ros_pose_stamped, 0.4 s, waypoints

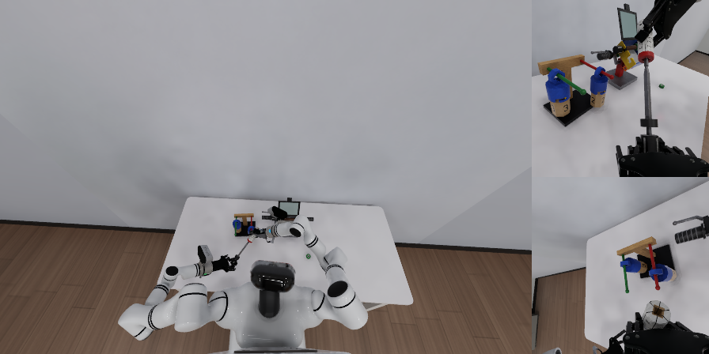R 351 67 237, 23 61 -76, -9 -77 -64, 30. L 250 181 121, 35 -74 -57, -82 -54 20, 26. Camera -102 11 1281, 63 -1 -78, -1 -100 0
right_pose: {position: {x: 0.3514, y: 0.0671, z: 0.2366}, orientation: {x: -0.935, y: 0.082, z: -0.096, w: 0.333}}
right_gripper: {position: 0.0304}
left_pose: {position: {x: 0.2497, y: 0.1815, z: 0.1211}, orientation: {x: 0.801, y: -0.380, z: 0.355, w: 0.295}}
left_gripper: {position: 0.0258}

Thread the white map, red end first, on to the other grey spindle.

right_pose: {position: {x: 0.3269, y: 0.0945, z: 0.2084}, orientation: {x: -0.934, y: 0.084, z: -0.095, w: 0.334}}
right_gripper: {position: 0.0000}
left_pose: {position: {x: 0.2493, y: 0.1812, z: 0.1213}, orientation: {x: 0.801, y: -0.381, z: 0.356, w: 0.295}}
left_gripper: {position: 0.0000}
